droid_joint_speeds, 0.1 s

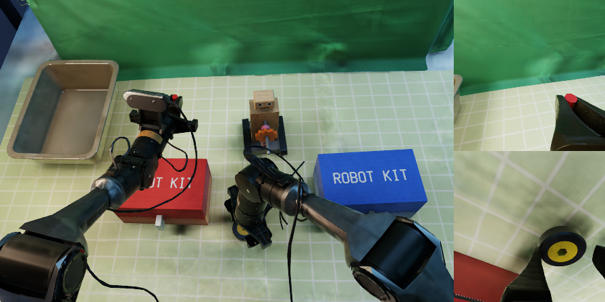R joints 49 123 -92 10 61 101, 263 48 25, -10 15 -98, -85 -53 0, 65. L joints -12 102 -56 0 -24 0, 501 202 176, 94 -18 -30, -19 -98 0, 11. Camera -2 5 851, 49 10 -87, 5 -100 -8

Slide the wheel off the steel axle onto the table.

[0.06, -0.42, 0.78, 0.29, -0.66, -0.82, 0.34, 0.00, 0.00, 0.00, 0.00, 0.00, 0.00, 1.00]
